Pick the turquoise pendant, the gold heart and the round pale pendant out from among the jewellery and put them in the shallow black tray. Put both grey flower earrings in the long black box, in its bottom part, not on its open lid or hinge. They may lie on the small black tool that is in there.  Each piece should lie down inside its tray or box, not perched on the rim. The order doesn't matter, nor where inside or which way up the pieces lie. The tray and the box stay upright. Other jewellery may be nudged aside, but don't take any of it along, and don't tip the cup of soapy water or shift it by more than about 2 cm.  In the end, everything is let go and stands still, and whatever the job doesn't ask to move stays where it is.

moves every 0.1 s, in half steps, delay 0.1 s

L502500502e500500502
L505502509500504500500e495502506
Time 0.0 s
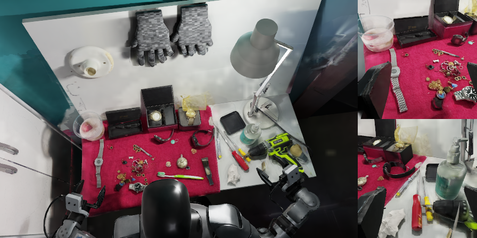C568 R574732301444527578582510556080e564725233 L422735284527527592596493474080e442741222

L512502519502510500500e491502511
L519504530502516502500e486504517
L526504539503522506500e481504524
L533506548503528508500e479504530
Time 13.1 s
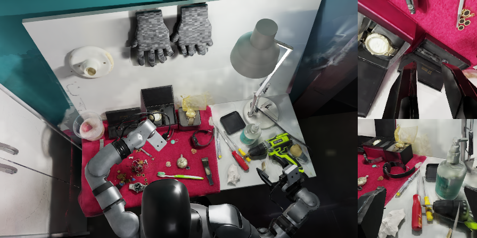C568 R574732301444527578582510556080e564725233 L464741333484594530428509431025e438690290

L573448472494506497500
L536474486e522476500
L508490497e504484496
L506494499
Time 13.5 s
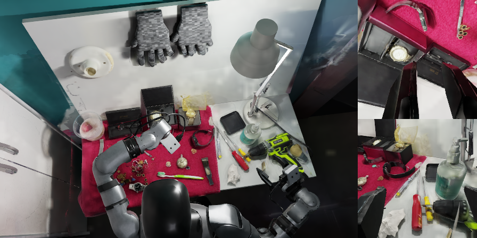C568 R574732301444527578582510556080e564725233 L472735330484595528427507432025e444686291

L506498499
L506496501
L506494501
L506496501
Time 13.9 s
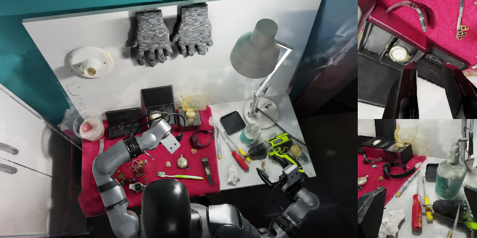C568 R574732301444527578582510556080e564725233 L472735330484595527427507432025e444685291

L504496500
hold
hold
hold
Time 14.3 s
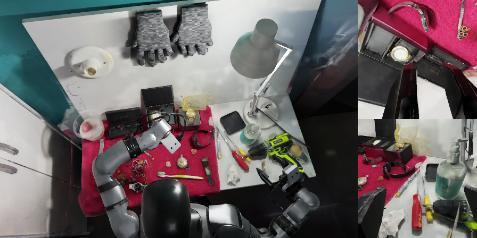C568 R574732301444527578582510556080e564725233 L473735330485595528427508432025e445686292

hold
L506510497500500502500e506504503
L521536490497502506500e523518513
L543572474493504511500e544540521
L559602458492504515500e564562525
L573616442495506513500e576576520
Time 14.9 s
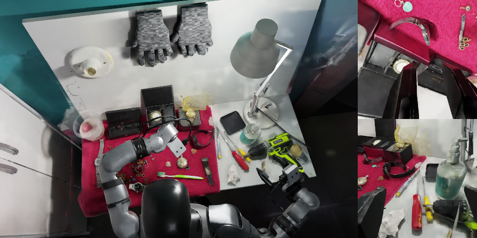C568 R574732301444527578582510556080e564725233 L480743326483595524425504435025e450690293

L583614424497508510500e584582509
L586602411498510504500e583582497
L580582410500508498500e574572486
L565558421503506494500e558558482
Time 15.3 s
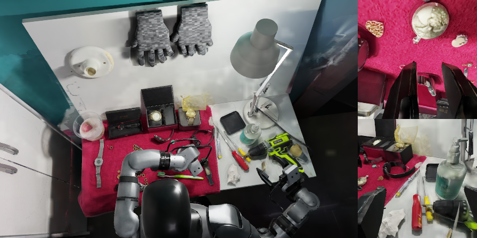C568 R574732301444527578582510556080e564725233 L497763309481596521420497440025e465704295

L542536446503504494500e538538484
L517518476e515520492
L503508492
L498506496
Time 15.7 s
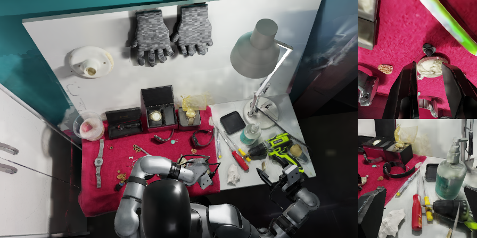C568 R574732301444527578582510556080e564725233 L503767303484596522419500441025e471709293

L498506496
L498506496
L498506496
L498504496
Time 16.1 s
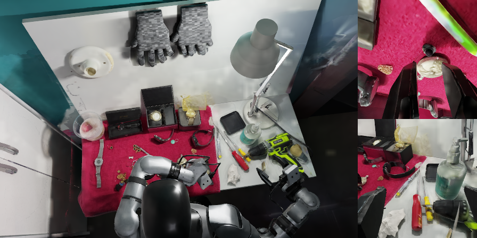C568 R574732301444527578582510556080e564725233 L503767303484596522419500441025e471709293

L500504498
hold
hold
hold
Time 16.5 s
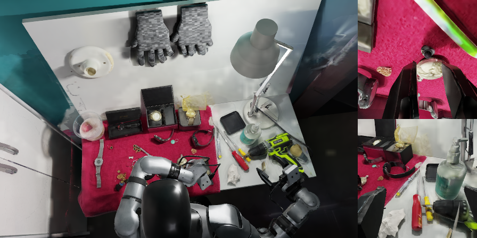C568 R574732301444527578582510556080e564725233 L503768303484596522419500441025e471711292

hold
L500522500
L498542502
L495540506
L495526506
L498512504
